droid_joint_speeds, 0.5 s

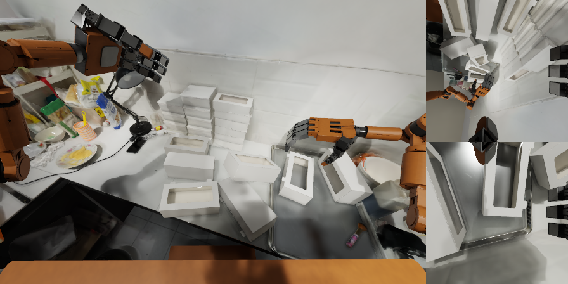R joints 146 -48 -87 -53 -82 -97 107, 545 -498 177, -19 -27 -94, -96 -16 24, 114, tips -129 -30 147, -227 -162 111, -203 -194 108, -176 -221 95. L joints -153 -58 -78 112 -38 -84 103, 597 201 566, -36 -86 -36, 57 10 -81, 121, tips -131 38 143, -217 178 106, -192 209 104, -161 232 93. Torso joints 630. Base. Head 0 45. Camera 89 2 708, 72 -1 -70, 0 -100 0

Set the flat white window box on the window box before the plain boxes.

[0.29, -0.05, -0.09, 0.40, -0.20, -0.32, -0.34, 0.00, 0.000, 0.000, 0.000, 0.000, 0.000, 0.000, 0.000, 0.000, 0.000, 0.000, 0.000, 0.000, 0.00, 0.00, 0.00, 0.00, 0.00, 0.00, 0.00, 0.00, 0.000, 0.000, 0.000, 0.000, 0.000, 0.000, 0.000, 0.000, 0.000, 0.000, 0.000, 0.000, 0.000, 0.000, 0.000, 0.000, 0.00, 0.00]
